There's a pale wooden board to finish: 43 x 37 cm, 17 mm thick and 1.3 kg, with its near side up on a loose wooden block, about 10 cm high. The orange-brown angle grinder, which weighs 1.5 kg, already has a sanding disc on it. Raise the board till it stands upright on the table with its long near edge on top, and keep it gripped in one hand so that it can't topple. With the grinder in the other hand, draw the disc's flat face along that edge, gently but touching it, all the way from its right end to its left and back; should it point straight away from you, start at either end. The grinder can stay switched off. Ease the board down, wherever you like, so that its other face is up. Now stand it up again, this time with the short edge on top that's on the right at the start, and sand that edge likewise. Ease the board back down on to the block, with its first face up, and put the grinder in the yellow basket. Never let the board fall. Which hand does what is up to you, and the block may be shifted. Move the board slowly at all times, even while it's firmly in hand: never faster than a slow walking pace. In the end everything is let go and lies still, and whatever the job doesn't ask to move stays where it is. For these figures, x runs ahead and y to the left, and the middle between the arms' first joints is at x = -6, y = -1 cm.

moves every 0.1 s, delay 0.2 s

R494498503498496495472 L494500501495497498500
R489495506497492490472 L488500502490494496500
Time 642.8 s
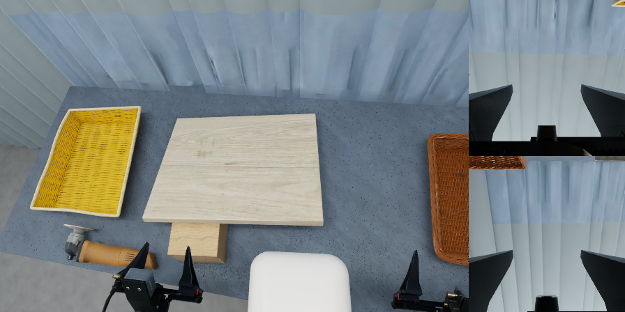C562 R556662274512508599401501512084 L437663280513511599401503513084

R480489513497484482484 L478501505482488491500
R474478518498478476500 L473503507477484487500
R470472523502474473500 L470505508475482485500
R470475526504473473500 L469507507475481484500
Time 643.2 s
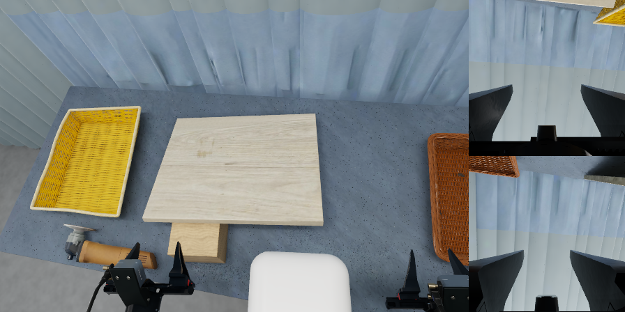C562 R552665276501517599401515499057 L430662282503526596400509501084

R471481528506473473500 L468509507477480484500
R472483531508472474500 L468511508478479483500
R473489533511471476500 L466514507479478483500
R474494534513471477500 L465516507479477483500
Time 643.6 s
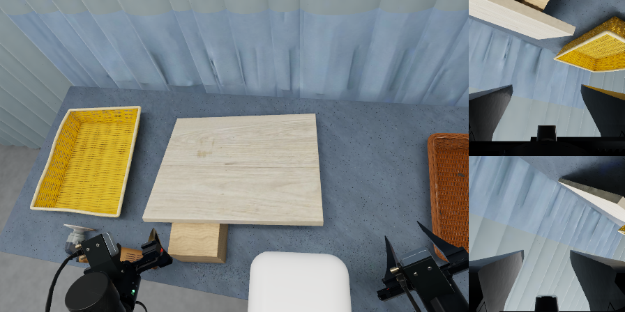C562 R541663285474523594416543466057 L418664285487556582407522470084

R476502534516470479500 L464520505480477483500
R477507534518470480500 L464523504481477483500
R479517531520470483500 L463528501482476482500
R480524529522470485500 L462531500482475482500
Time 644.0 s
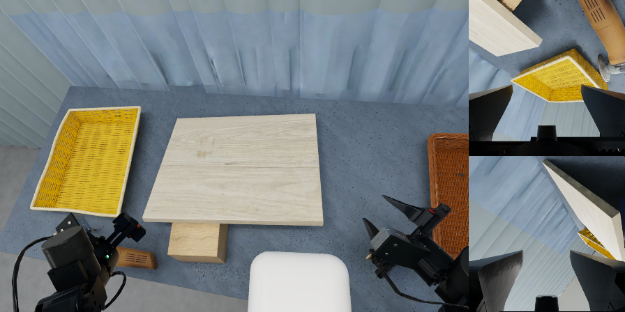C562 R533667296447525581448566446057 L404670289480579558426526438084

R481535522524470487500 L462538497482475483500
R481542518526471489500 L463542494483475483500
R482549509525474492500 L466552490484475484500
R483551504524477495500 L469559487485476485500
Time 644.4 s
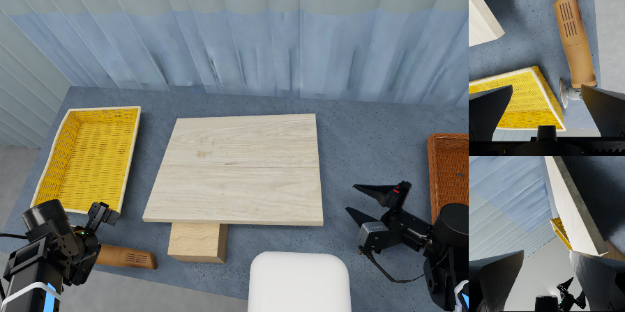C562 R525684306422520559484586451057 L387685289485595527459519411084

R484541501518483497500 L482552488490484490500
R485530501513490499500 L492541492495491495500
R491513502508495500500 L497521498499496498500
R497504502504498500500 L499509500
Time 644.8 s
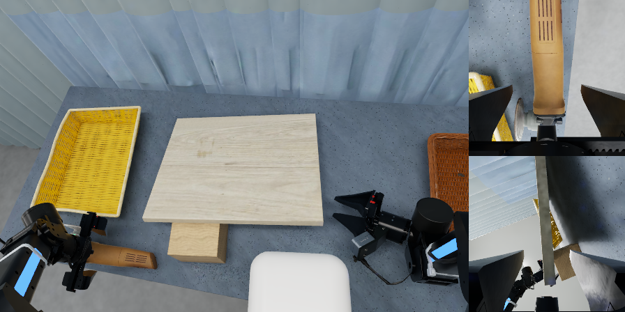C562 R521700307412514545497594466057 L379702286494599511482510402084

R500498503 L501502501
R500500503 L501502500
R501501502 L501502500
R500501502 L501502500
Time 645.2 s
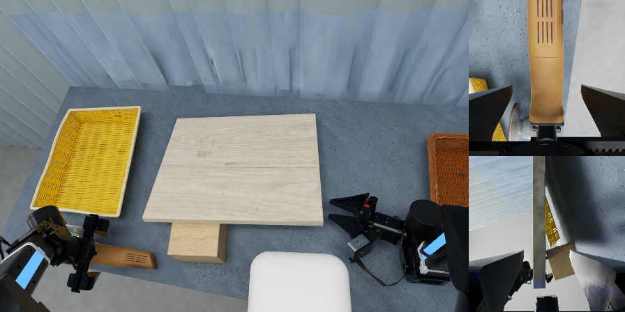C562 R519702306411512544498596471057 L378705286495599511483510402084

L501502500
hold
hold
hold
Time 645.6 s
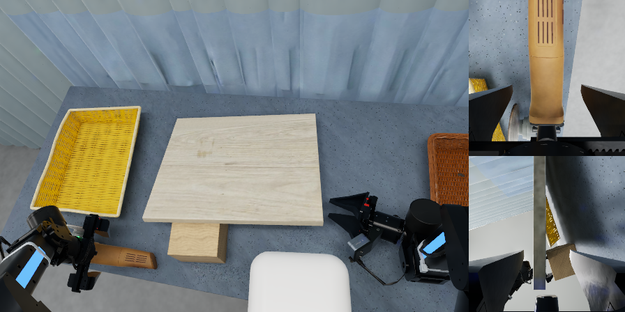C562 R519702307411512543498596471057 L378706286495599511484510402084

hold
L501514501
L502527503
L501535504
L498535506
L496528505
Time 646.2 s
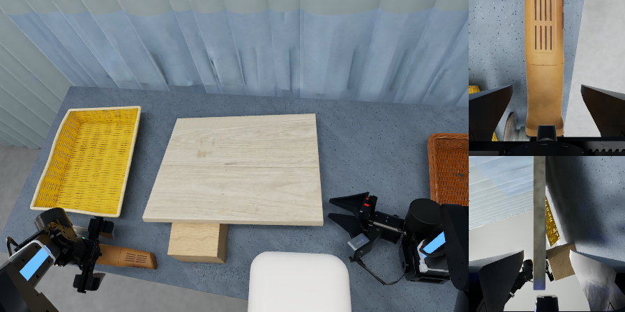C562 R519702307411512543498596471057 L379714286496600509484508402084

L497521504
L498510503501500501460
L499504501500500501460
L499501500500500501460
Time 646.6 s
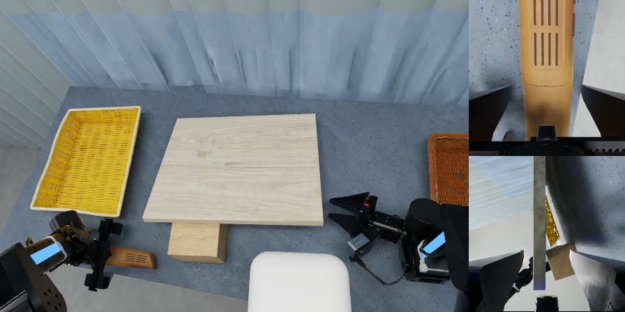C562 R519702307411512543498596471057 L379722287496599510484509402078

L499501499500500500460
L499500501501501500460
L500500501501501500460
L499500501500501501460
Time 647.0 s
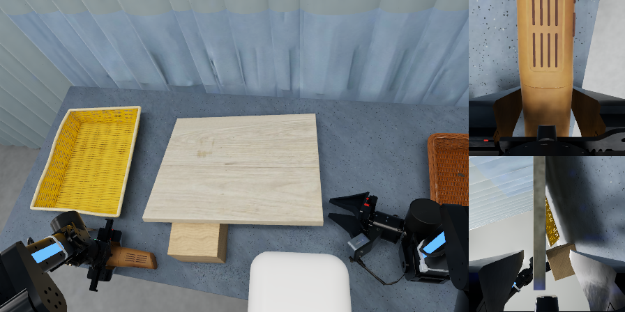C562 R519702307411512543498596471057 L379723287495599509484509402049

L499487501
L499473502501502501490
L501448504503506502490
L498426510506510505490
L493414520510516510490
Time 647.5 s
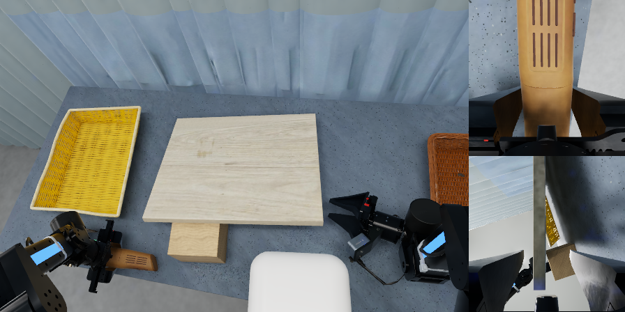C562 R519702307411512543498596471057 L382718284500600506482506402049

L492413525512519512490
L497415525513524513490
L502416523513528514490
L504417526515531516490
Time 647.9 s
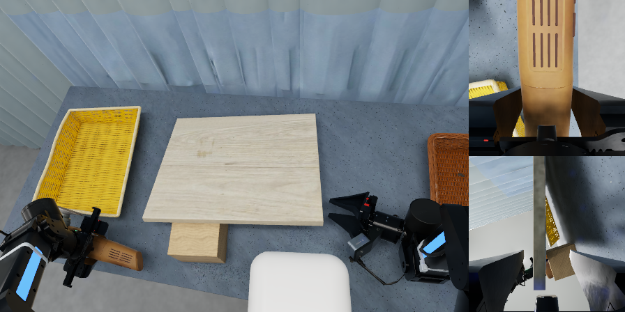C562 R519702307411512543498596471057 L382694288494599515464511407049

L504416530517533518490
L505418533519534520490
L507419534520534521490
L509422534521534522490
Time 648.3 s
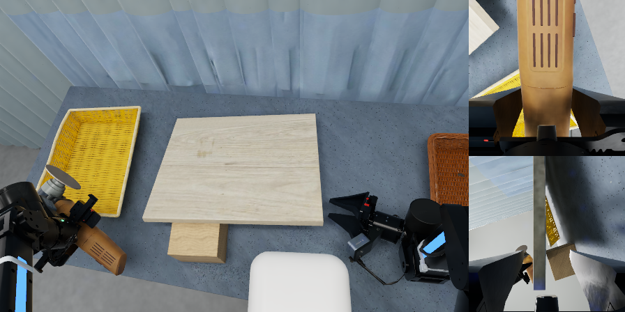C562 R519702307411512543498596471057 L386671293490596527431513428049

L510423534522533523490
L512423535523533524490
L513422535524533524490
L516421536526532525490
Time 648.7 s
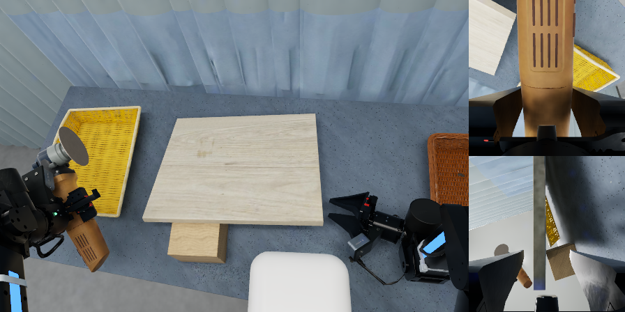C562 R519702307411512543498596471057 L391654298487590543407505463049

L518420536527532526490
L521419536529532527490
L523417536531532528490
L526416534532531529490
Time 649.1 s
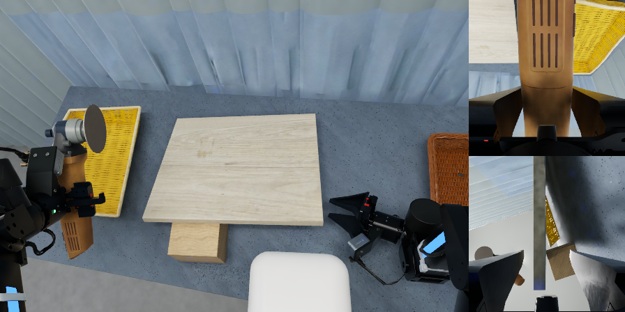C562 R519702307411512543498596471057 L397642304488581557401486499049

L527416532533530529490
L530416530535529529490
L533417528535529530490
L536417525536527530490
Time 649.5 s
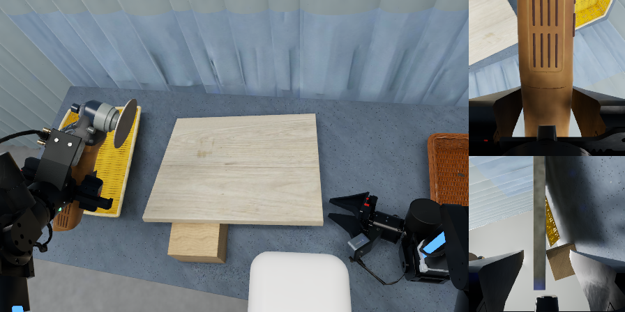C562 R519702307411512543498596471057 L405630310492568573414459529049

L537416523537526530490
L540414519539525531490
L542413516541524531490
L544413512542522531490
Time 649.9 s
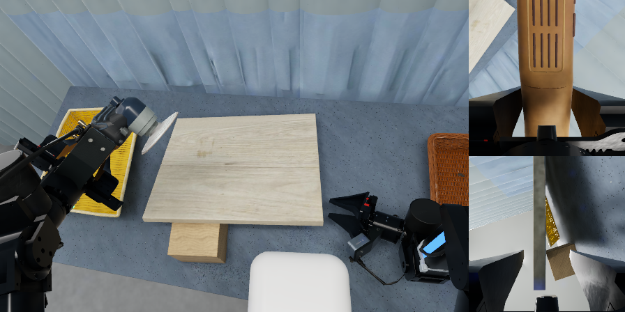C562 R519702307411512543498596471057 L415622316499552585442430542049

L544412508543521530490
L540414504542517527490
L536415500542514523490
L527418497538509516490
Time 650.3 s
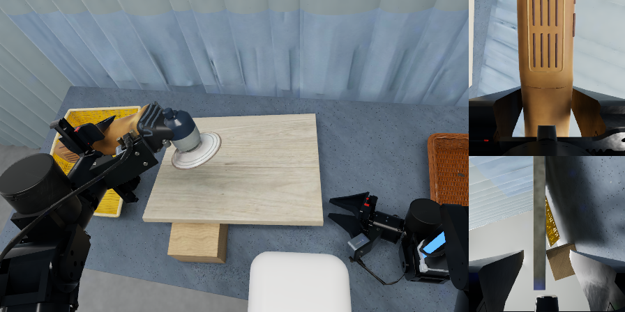C562 R519702307411512543498596471057 L430616320512534593480409536049

L520421495536506512490
L510424493531503506490
L503426492528501502490
L501427492526500499490
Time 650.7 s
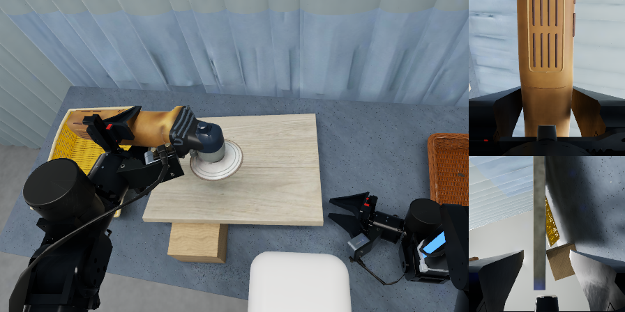C562 R519702307411512543498596471057 L439613322520523595502403523049

L501428492526500498490
L502428492526501498490
L502427492526501498490
L502433493524501498490
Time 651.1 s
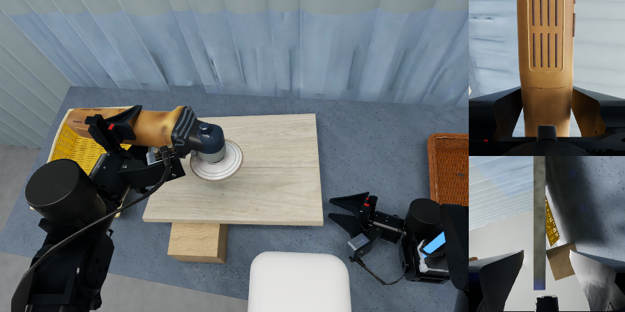C562 R519702307411512543498596471057 L439612322520522596504402521049

L502445495521501499490
L502463498515501499490
L500479501509500500490
L499489501506499500490
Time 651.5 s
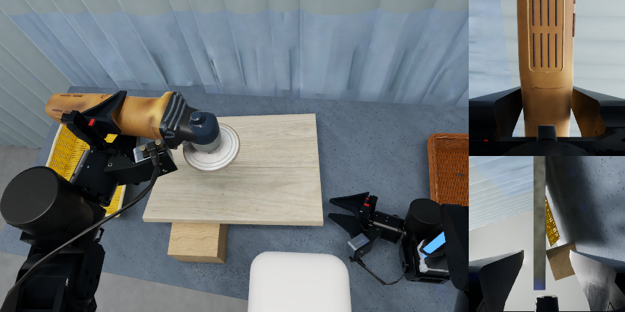C562 R519702307411512543498596471057 L440598320521506598502400506049

L498492501504499500490
L498493500504499500490
L499497500
hold
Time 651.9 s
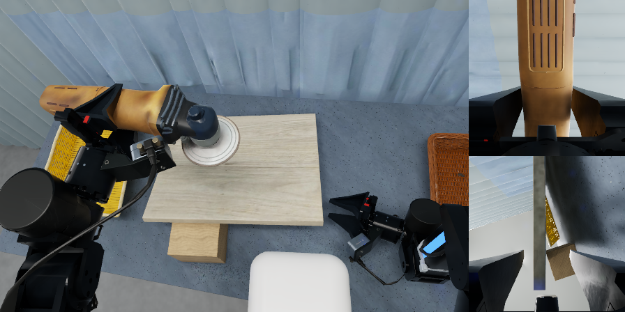C562 R519702307411512543498596471057 L440595320522501598502400500049

L499502500
L499502500
hold
hold
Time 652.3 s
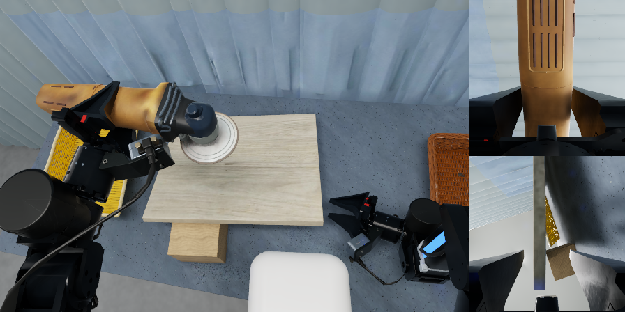C562 R519702307411512543498596471057 L440594321521499598502400499049

hold
R490497506
R480493512
R472496516
R471500516
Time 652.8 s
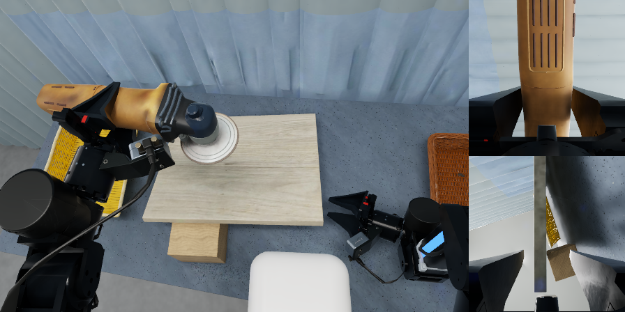C562 R517702308410512543498596471057 L440594321521499598502400499049

R477503513
R483502510
R492501506500502500460
R497500503500501500460
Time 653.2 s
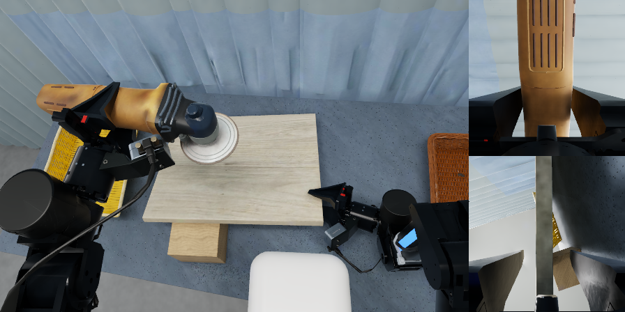C562 R506702313410512542499596470057 L440594321521499598502400499049

R499500502500501500460
R500500502501501500476
R500502501499501500484
R500502501499501499484
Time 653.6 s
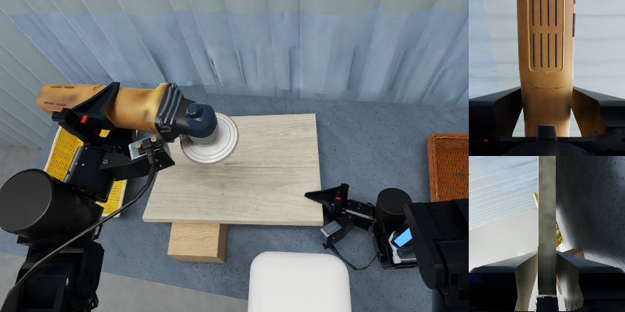C562 R506701314410511543498596471017 L440594321521499598502400499049

R500502501499501499484
R499494502498500499490
R499486505496501499490
R496472507494501498490
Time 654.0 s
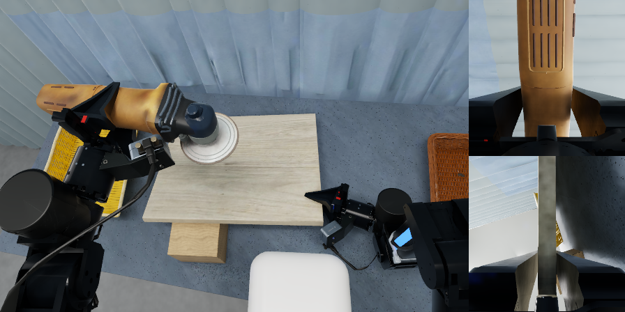C562 R506701314410512543499596471017 L440594321521499598502400499049

R494460508493500498490
R491454508493500497490
R489452507493499496490
R488452507491498498490
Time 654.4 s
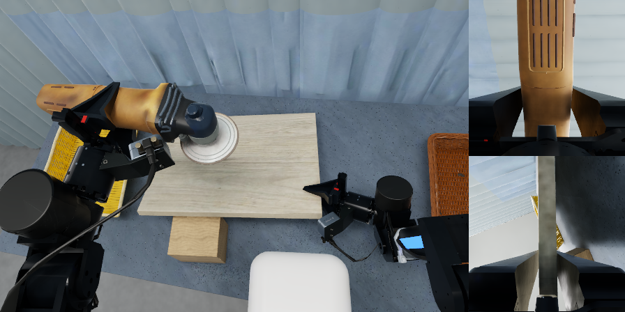C562 R505693316412520543502592462018 L440594321521499598502400499049

R489452508489498501490
R490454507487497505490
R491455506485496507490
R491455505485494510490
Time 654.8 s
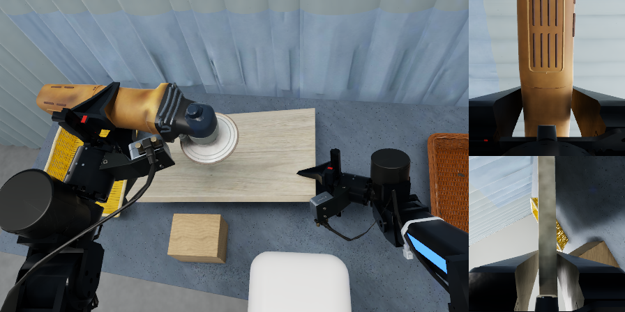C562 R502678320414530540505585448018 L440594321521499598502400499049

R491454503485493512490
R491453502485492515490
R490451501485490517490
R490450500487489518490 L506497508
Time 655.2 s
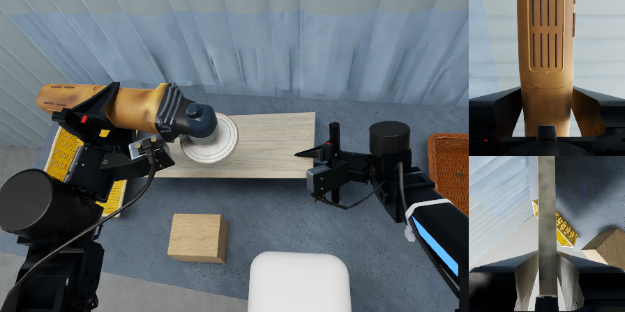C562 R501669326414534537499573432018 L440594321521499598502400499049

R489447499489487520490 L511493516
R489445499490487521490 L521486528500499501490
R490444499491486522490 L529481533
R492446499492486523490 L535481535502499502490
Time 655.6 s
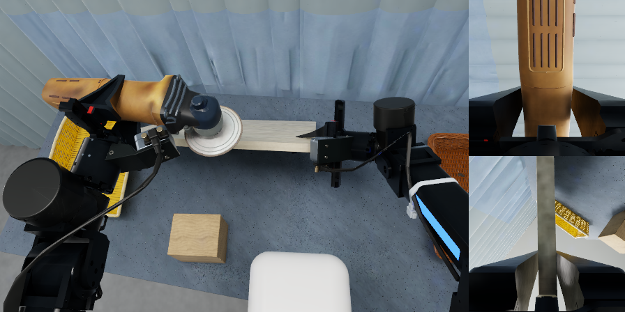C562 R502663332412531535489559420017 L442594325520501598502400500049

R494447499493486523490 L537484534
R496448500495487523490 L539489532
R499451502495488522490 L539491531
R503455504496489520490 L540494529
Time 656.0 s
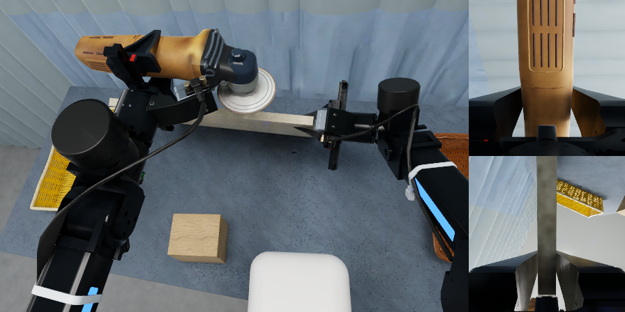C562 R502654339406517531478540411017 L459589340520500598503400500049

R506458505497490519490 L541494528502499502490
R507462505498491517490 L543497526
R508465505499492516490 L543500525
R509468506499494515490 L542504525501501501490
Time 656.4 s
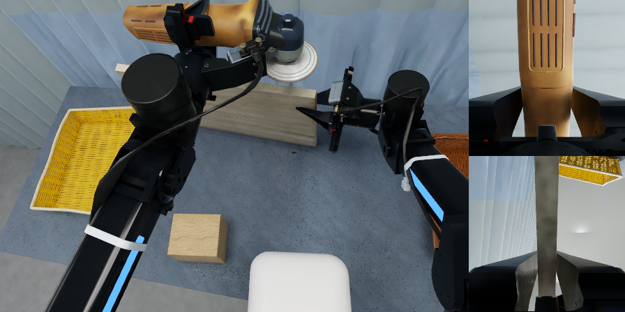C562 R504648347404498530471521407017 L475589351519501598505400500049

R509470507499496514490 L541506525501502501490
R509471510499498514490 L533508524501503501490
R509472515498501514490 L525508522502503501490
R508473514498503513490 L512504518502503501490
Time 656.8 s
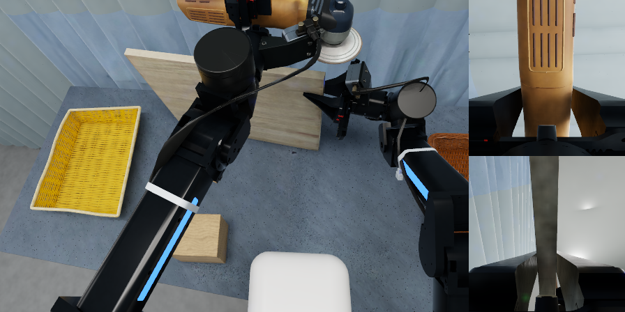C562 R508646352405485527471509405017 L491594360521501598506400500049

R507473513499504512490 L505500515502502501490
R505474508501504509490 L501493507503502500490
R503474503503504507490 L499488500503501500490
R503475501505503505490 L500486497503502500490
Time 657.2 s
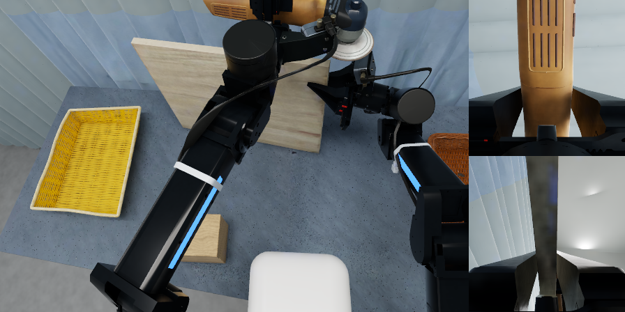C562 R510646357407477529470498404018 L497601368523503597507400502049

R503475501505503505490 L501486496503502499490
R502474500506503505490 L501488497503502500490
R502475500506503505490 L501489497503502500490
R502477501505504504490 L500490497
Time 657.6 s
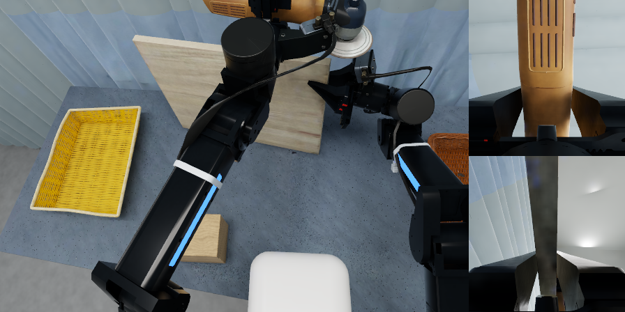C562 R510645357407477529471497404018 L497599368523503597507400501049

R503481501505504503490 L499491498
R504486502504503503490 L498492498
R503492502503502502490 L498493498
R503496502 L499494498
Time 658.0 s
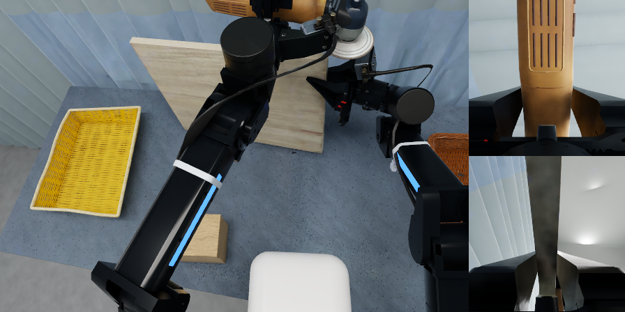C562 R509641357408474529470500405017 L497599367525502597507400500049

R503499503 L500496499
R503499503
R502499503
R502499502
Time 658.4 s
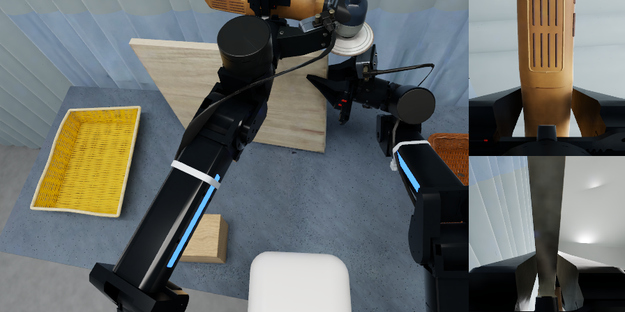C562 R509640357408473529470500405017 L497597367525500597507400498049

R502499501
R501499501
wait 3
R504505498501500502490 L500506500
R508510495501499504490 L499510500
R511514494502499505490 L497518500
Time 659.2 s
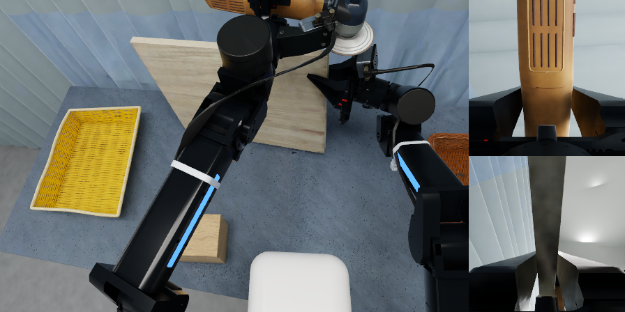C562 R510640357409472529469500405017 L497597367525500597507400498049

R512514495501500505490 L496524500499499500490
R507512497500500503490 L494525501
R502510500498500502490 L493524501
R501507502 L493522500501499499490
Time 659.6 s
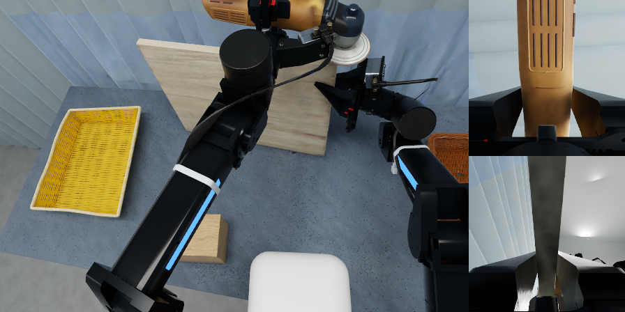C562 R514645355410467528470501405017 L496605367525502597508400500049

R501507502497500500490 L494519500
R501507503497500500490 L497515500
R501507503497500500490 L499513499
R501507502497500500490 L499509499
